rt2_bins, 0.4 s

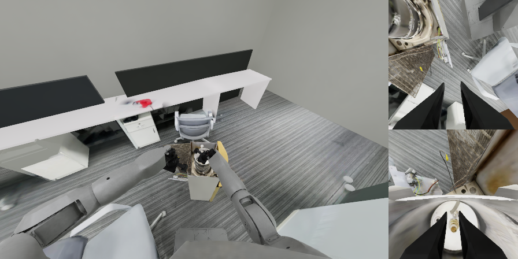R 631 19 790, 26 46 -85, 87 -50 -1, 24. L 474 206 947, -3 1 -100, -94 34 3, 33. Base. Camera 159 59 1684, 69 0 -73, 0 -100 0

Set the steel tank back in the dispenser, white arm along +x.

0 128 129 130 129 128 128 187 128 128 128 128 128 128 159 128 128 128
